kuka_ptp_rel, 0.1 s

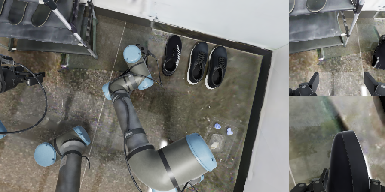R joints -49 -118 -94 -54 87 57, 586 7 80, 9 -2 -100, -28 -96 -1, 64. L joints -46 -54 -110 -86 72 39, 374 359 422, 47 -2 -88, 1 -100 3, 88. Camera 336 -112 1079, 9 3 -100, 27 -96 0

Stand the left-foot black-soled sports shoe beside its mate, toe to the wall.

R: PTP_REL {A1 0.01, A2 0.10, A3 -0.32, A4 0.11, A5 0.07, A6 -1.51}
R: GRIP(25.2)
